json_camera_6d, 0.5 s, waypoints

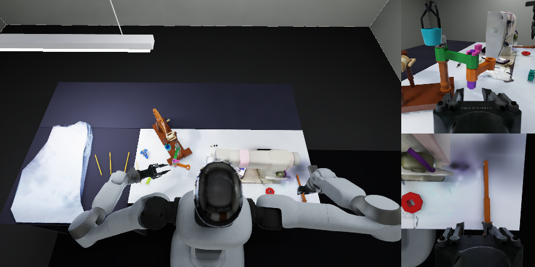R 594 356 1327, 4 49 87, 100 -3 -3, 37. L -204 214 1406, 87 -18 45, 40 80 -45, 37. Camera 1427, 0 -50 -87
{"right": {"position": [0.594, 0.356, 1.327], "rotation": [-0.015, -0.872, 0.490, 0.999, -0.032, -0.028], "gripper": 0.037}, "left": {"position": [-0.204, 0.214, 1.406], "rotation": [0.277, -0.576, -0.769, 0.401, 0.797, -0.452], "gripper": 0.037}}

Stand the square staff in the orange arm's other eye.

{"right": {"position": [0.635, 0.365, 1.354], "rotation": [-0.053, -0.838, 0.543, 0.993, -0.102, -0.060], "gripper": 0.038}, "left": {"position": [-0.203, 0.214, 1.406], "rotation": [0.275, -0.577, -0.769, 0.403, 0.796, -0.452], "gripper": 0.037}}
